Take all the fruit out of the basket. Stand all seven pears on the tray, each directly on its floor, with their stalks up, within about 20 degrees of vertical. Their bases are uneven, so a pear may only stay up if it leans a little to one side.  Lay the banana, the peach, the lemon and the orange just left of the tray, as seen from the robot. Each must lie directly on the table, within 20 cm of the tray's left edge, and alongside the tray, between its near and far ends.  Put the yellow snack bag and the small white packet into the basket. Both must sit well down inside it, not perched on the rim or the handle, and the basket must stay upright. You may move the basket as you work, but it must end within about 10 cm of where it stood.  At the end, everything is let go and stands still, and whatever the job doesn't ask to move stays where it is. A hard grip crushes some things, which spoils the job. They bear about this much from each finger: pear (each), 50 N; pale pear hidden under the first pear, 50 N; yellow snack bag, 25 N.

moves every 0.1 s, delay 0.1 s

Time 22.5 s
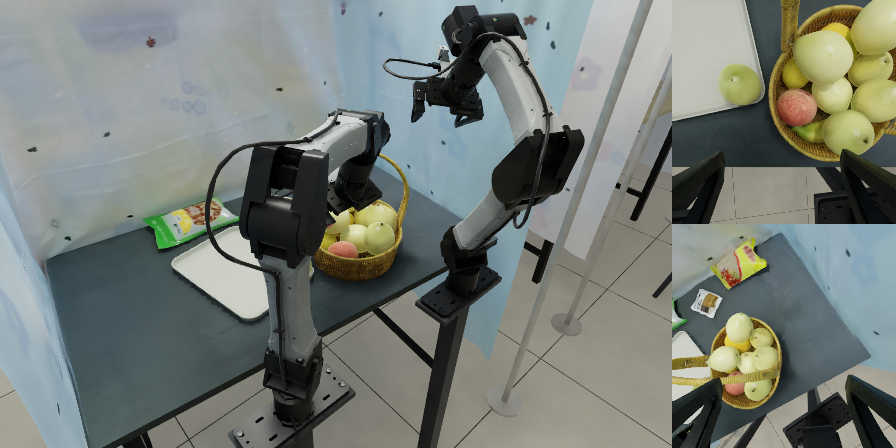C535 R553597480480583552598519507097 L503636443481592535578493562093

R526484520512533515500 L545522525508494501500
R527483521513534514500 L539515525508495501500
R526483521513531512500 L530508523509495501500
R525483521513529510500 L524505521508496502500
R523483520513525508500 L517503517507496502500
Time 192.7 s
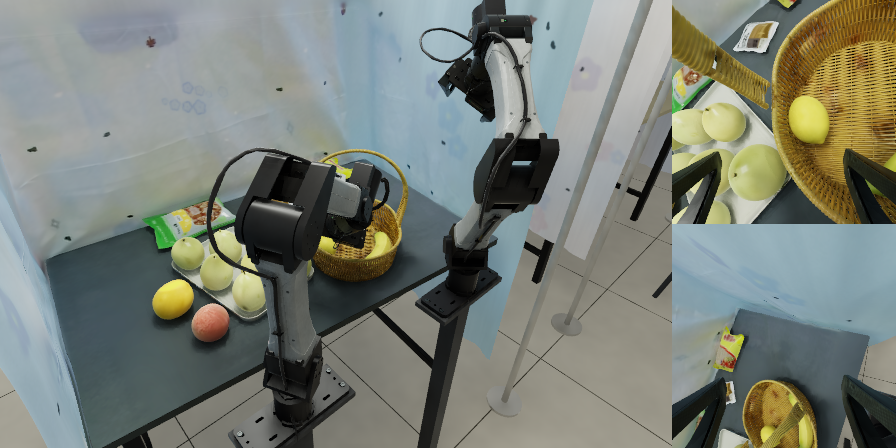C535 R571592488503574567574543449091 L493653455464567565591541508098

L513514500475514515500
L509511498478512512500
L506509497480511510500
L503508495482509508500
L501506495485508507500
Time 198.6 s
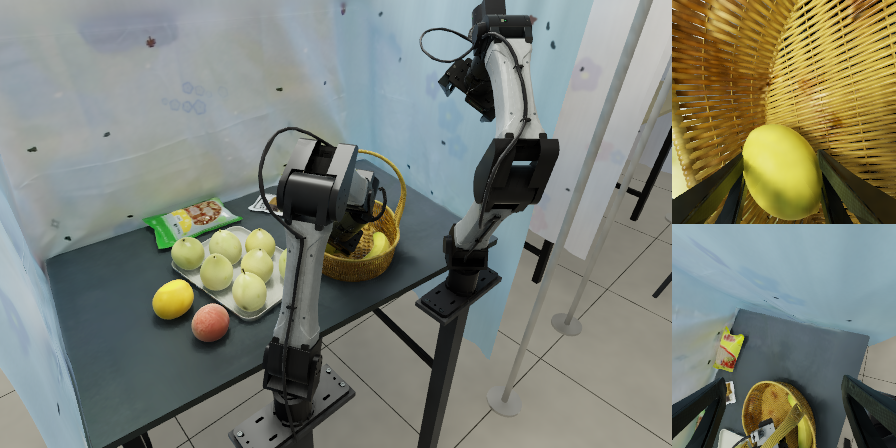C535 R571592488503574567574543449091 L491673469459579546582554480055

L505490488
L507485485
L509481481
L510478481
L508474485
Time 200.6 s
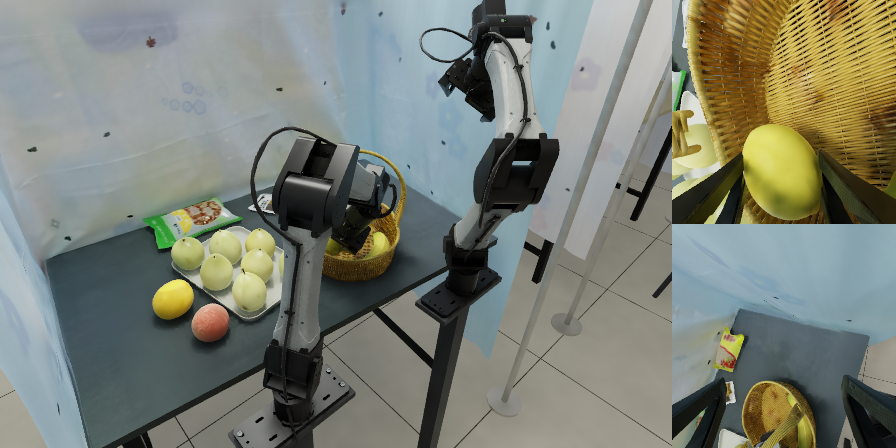C535 R571592488503574567574543449091 L495666463460579545582553480055

L500502500
L500502500
hold
L500502500
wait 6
L502495501502500500490
L504488501504499500490
L507479499509498500490
L508471497514498500490
L508459490519498499490
L507448489523499498490
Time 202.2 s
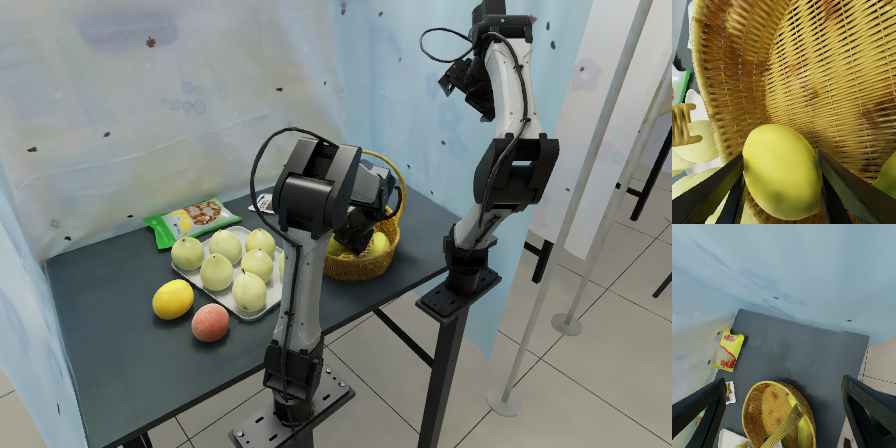C535 R571592488503574567574543449091 L497664460458577548581556481055

L497442484524498496490
L487442480522497496490
L465451478516493496490
L450460479511491496490
L436473480504488496490
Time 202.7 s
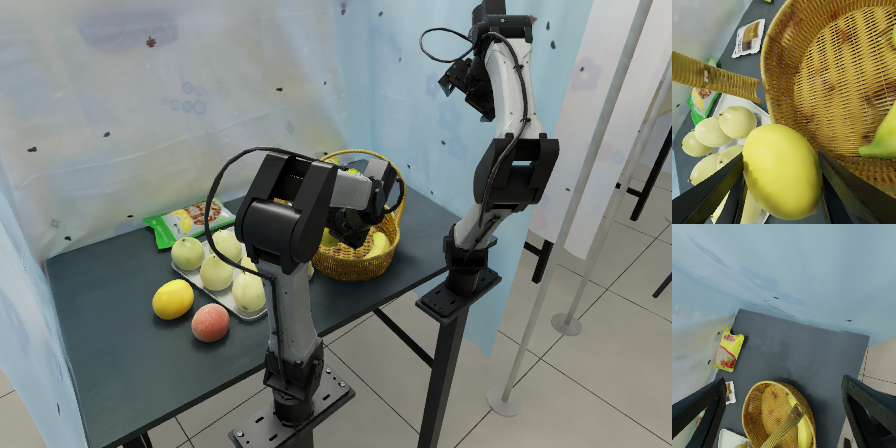C535 R571592488503574567574543449091 L492647450459567562583556495055

L430483479498488497490
L434492478494490496490
L437497475491492495490
L439501472490492493490
L441502471490492492490
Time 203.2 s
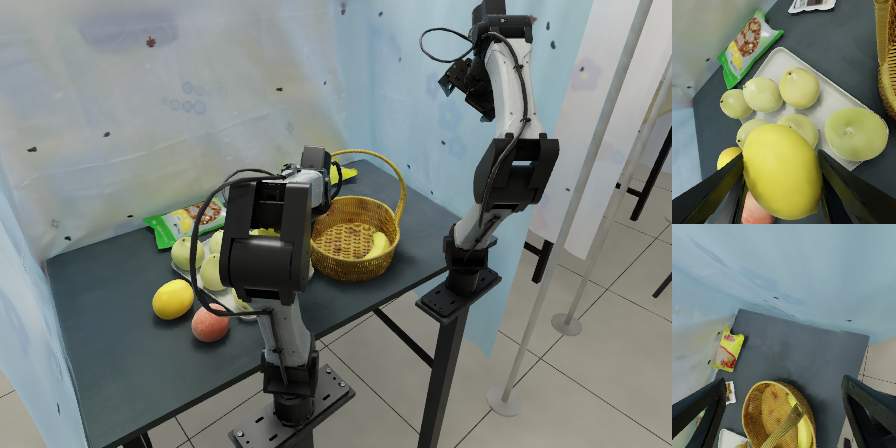C535 R571592488503574567574543449091 L461642441447570549584553515055

L445505469490492491490
L447505468491492490490
L450506466492492489490
L451507466492492488490
L454510464492493487490
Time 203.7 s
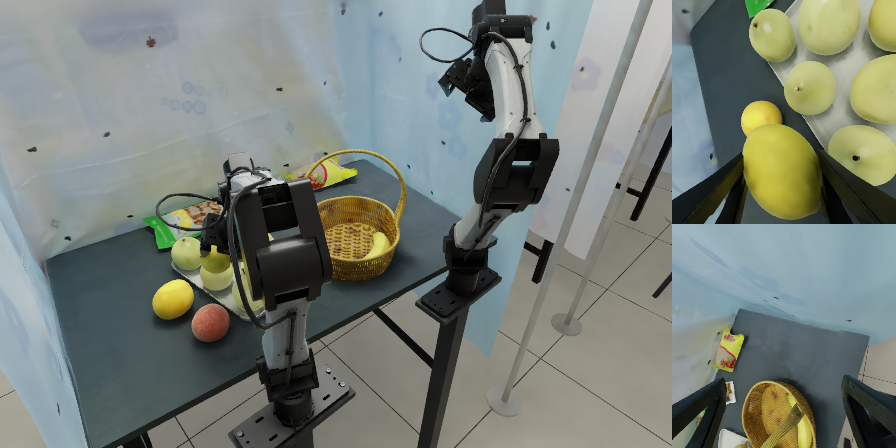C535 R571592488503574567574543449091 L435647424447581524584547527055

L456514462492493486490
L457515461494493487490
L456515462497493488490
L459521470500494491490
L461527478502494493490
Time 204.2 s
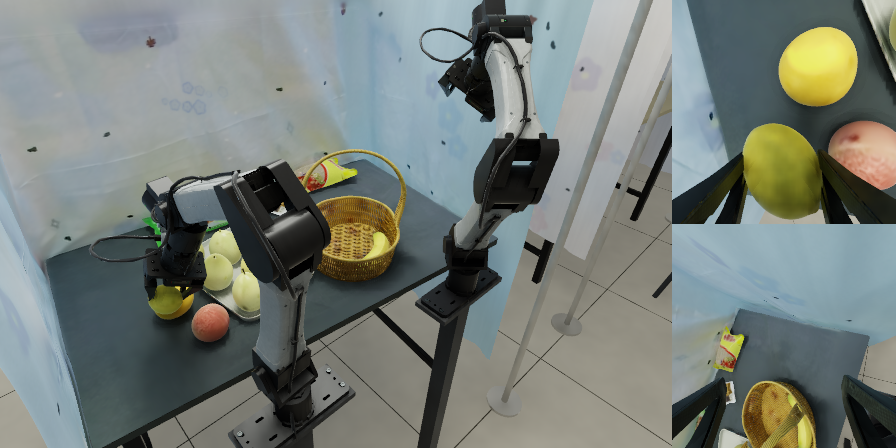C535 R571592488503574567574543449091 L415655403458591502583538540055

L474530494503499496490
L484532505504502499490
L493528510505504500490
L496525510505504500490
L495519511505503501490
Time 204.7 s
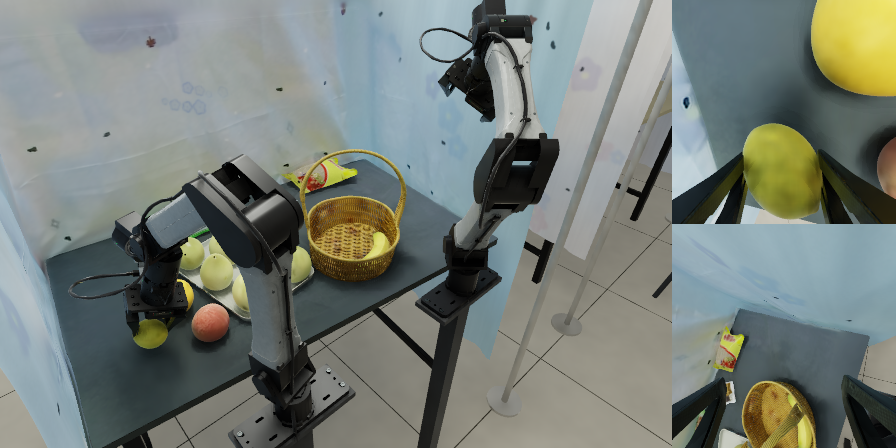C535 R571592488503574567574543449091 L409669395465594495583533544055

L495515511505503501490
L496512510505503500490
L497510508504503500490
L498507508504503500490
L498504508504503500490
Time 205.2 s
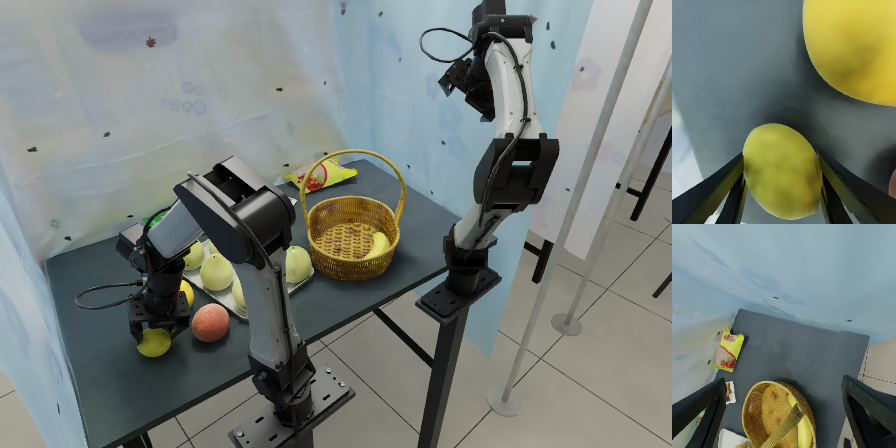C535 R571592488503574567574543449091 L409674395465594495584533544055

L497502508504503500490
L497502508504503500490
L498502508504503500490
L498502508504503499490
L499502507504503499490
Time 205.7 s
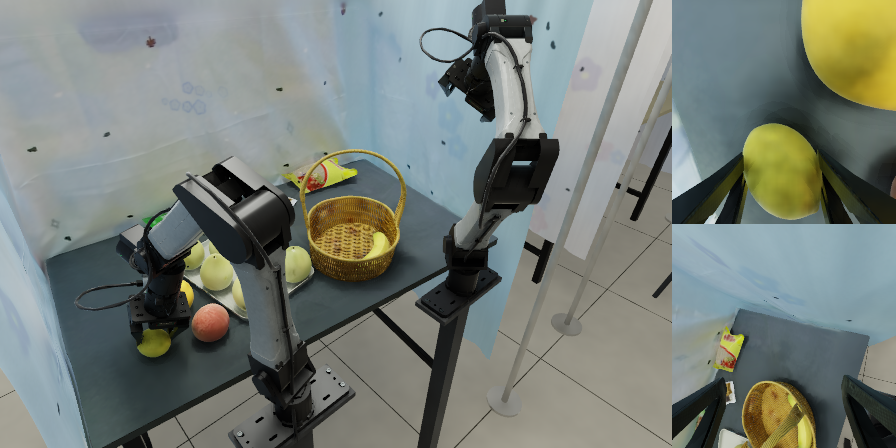C535 R571592488503574567574543449091 L409675396465594496584533543055

L499501506503502499490
L499501506503501499490
L499501505503501499490
L499499505503500499526
L500497505503500499526
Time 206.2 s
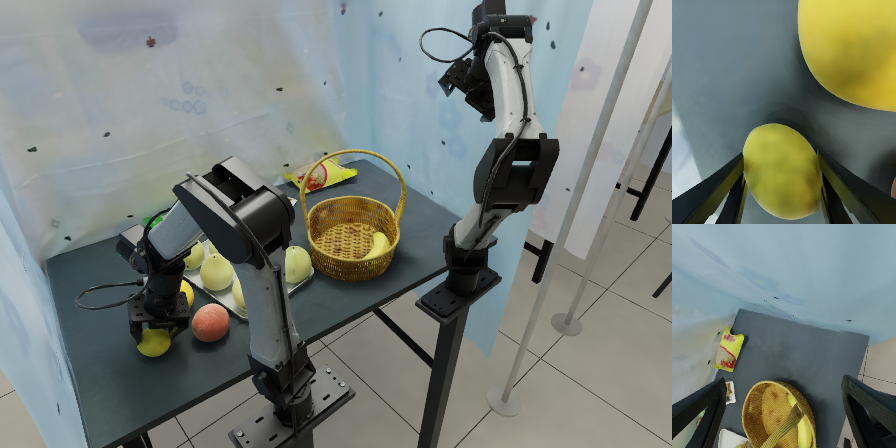C535 R571592488503574567574543449091 L408675396465594497585533542059

L499497503502500500517
L498495500
L498495499
L498495498
L498495498
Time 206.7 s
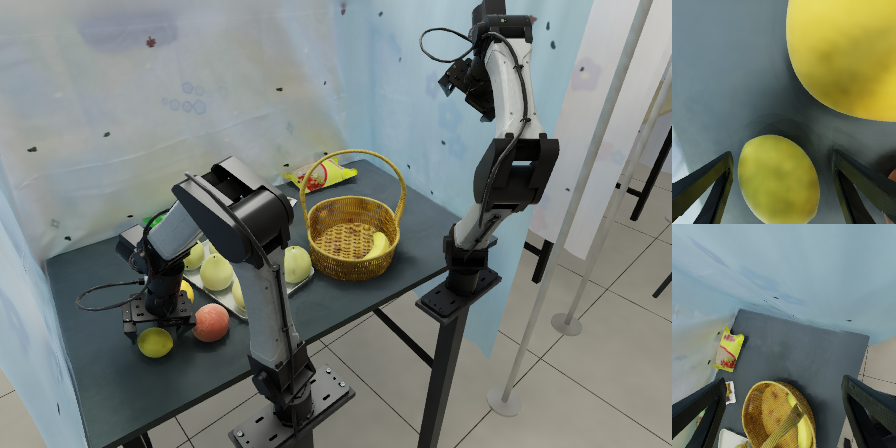C535 R571592488503574567574543449091 L409675398466594500585530542079

L498495498
L498495498
L498495498
L499495498
L499495498
L499496498
L499496498
L499496499
L498496499
L498497499
L499498500
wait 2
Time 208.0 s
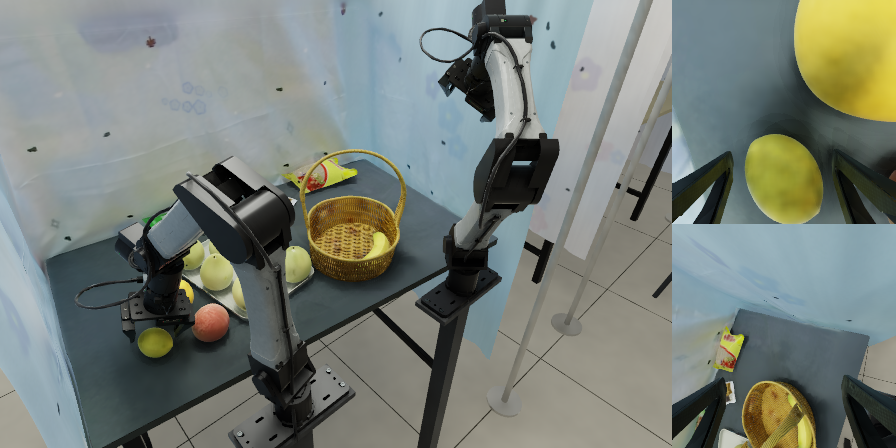C535 R571592488503574567574543449091 L408674398465594500585532542079

hold
hold
L506495498499500498500
L512490495498499496500
L518480494497499495500
L522473494496499495500
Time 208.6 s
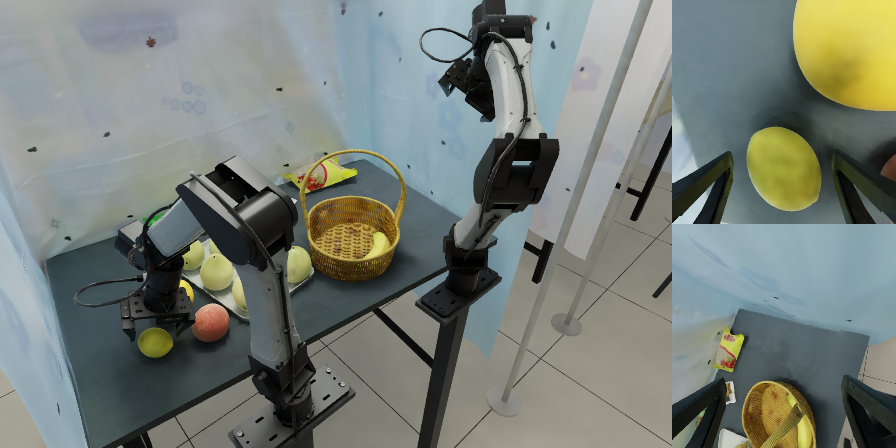C535 R571592488503574567574543449091 L409672397466594499585531542079

L527463500499499495500
L533456507501500494500
L544458519505503493500
L553465529508506492500
L566480535510509490500
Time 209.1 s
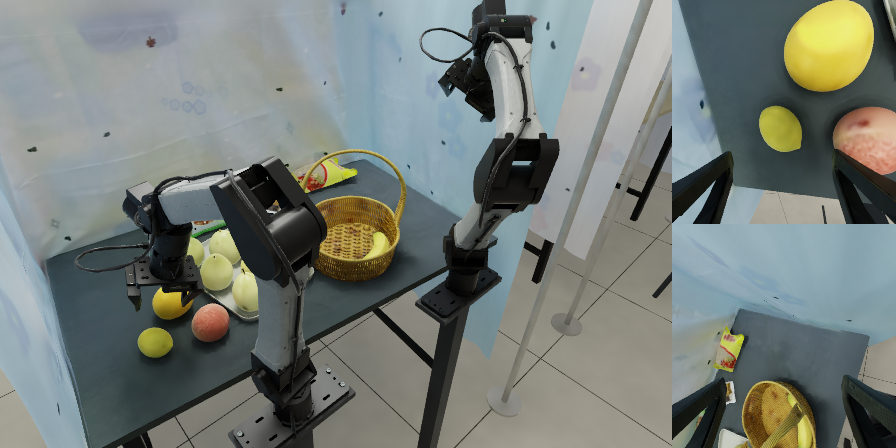C535 R571592488503574567574543449091 L417653401465594503586531541079

L571490538511510488500
L573496538511510487500
L573501538511510486500
L575504537510510485500
L576507536510510485500
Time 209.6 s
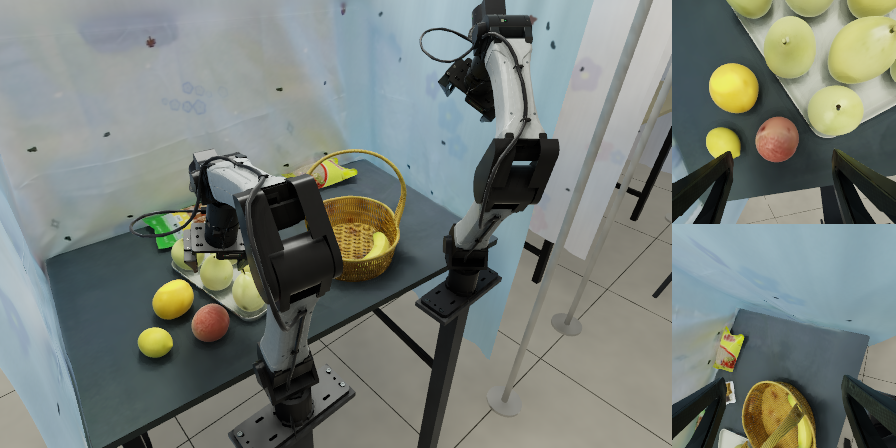C535 R571592488503574567574543449091 L443645417474594522594519527079

L577509534510510485500
L576509533510510485500
L575507536511509485500
L576505539512510485500
L577506539512510485500
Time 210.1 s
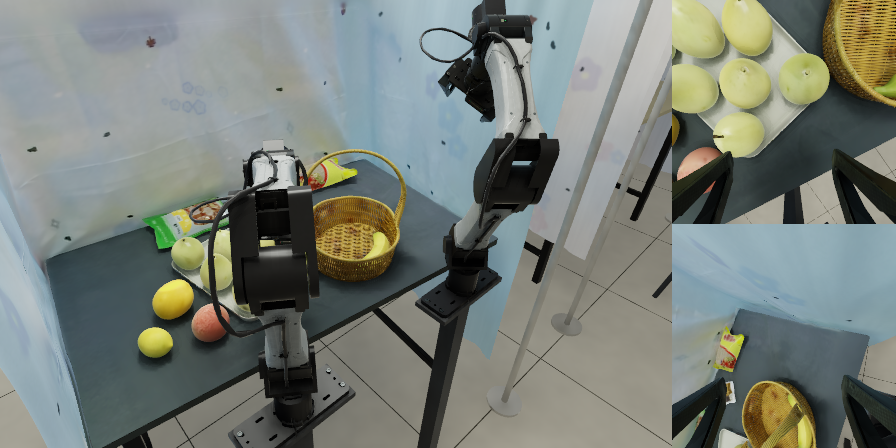C535 R571592488503574567574543449091 L473645430492593536599505509079

L578508540511510485500
L580509540511511484500
L581508541511511483500
L581510542510513482500
L581512543510514481500
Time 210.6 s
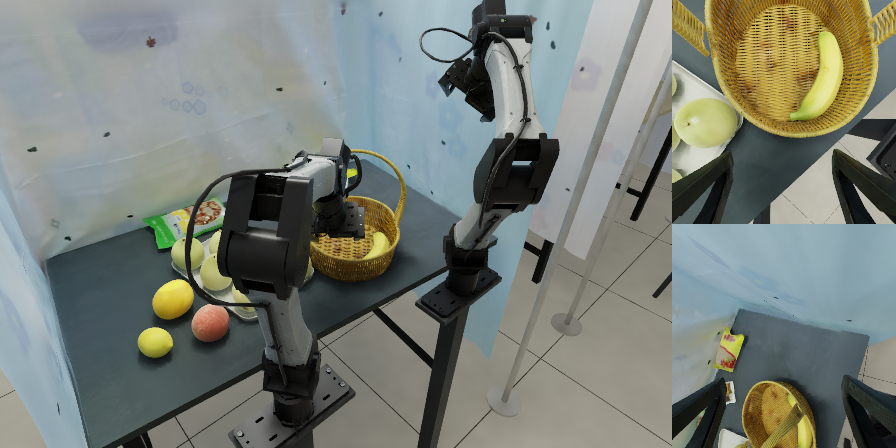C535 R571592488503574567574543449091 L502647441512588546599491491079

L566518542506513482500
L553521540504512484500
L532519538502509486500
L519517535502507488500
L508513530502505490500
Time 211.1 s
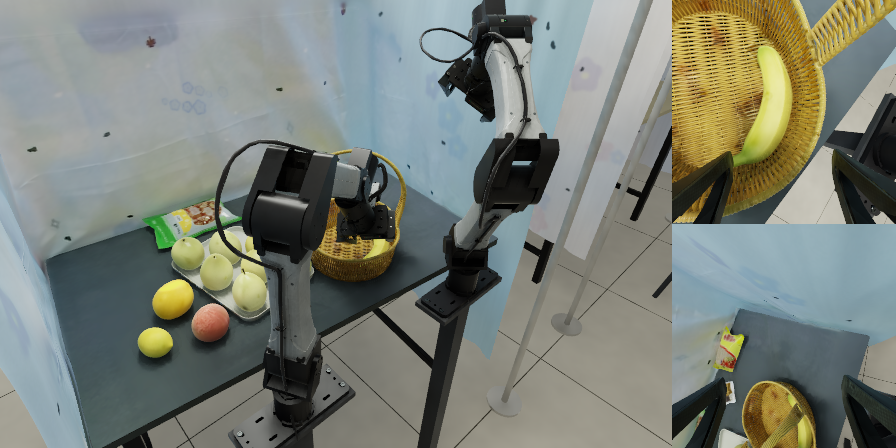C535 R571592488503574567574543449091 L520656452530585543595477480079

L503512526502505492500
L503512519502505493500
L503512515502505494500
L505509511502505495500
L507507509502504496500
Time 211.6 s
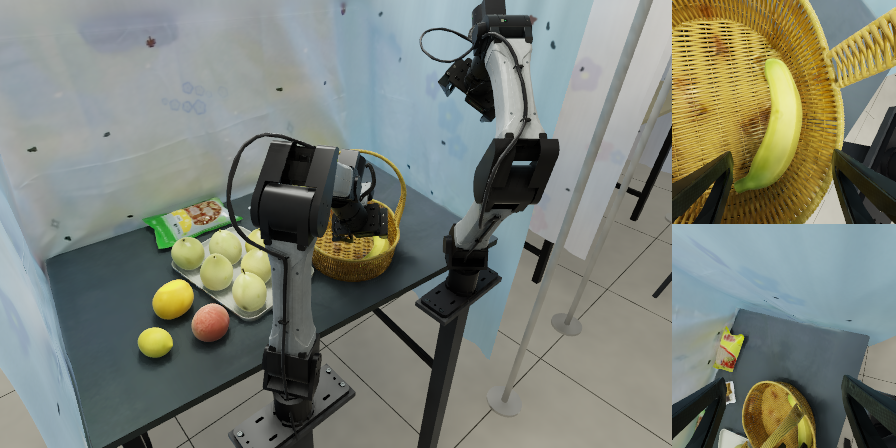C535 R571592488503574567574543449091 L517659458534584543594472480079

L509506508502504496500
L509506508502504496500
L509506507502504497500
L509507507502504497500
L507505506501503497500
L505502504501503498500
